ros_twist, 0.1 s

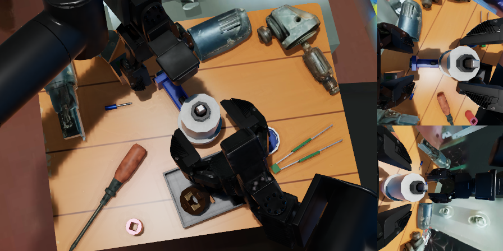R 392 26 112, 70 52 -49, 60 -80 1, 82. L 473 93 70, -18 -15 -97, -64 77 0, 57. Camera 192 28 1016, 19 1 -98, 7 -100 0

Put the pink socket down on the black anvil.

right_twist: {linear: {x: -0.038, y: -0.020, z: 0.043}, angular: {x: 0.00, y: 0.00, z: 0.00}}
right_gripper: {position: 0.082}
left_twist: {linear: {x: -0.085, y: 0.012, z: 0.043}, angular: {x: 0.05, y: -0.01, z: 0.19}}
left_gripper: {position: 0.058}
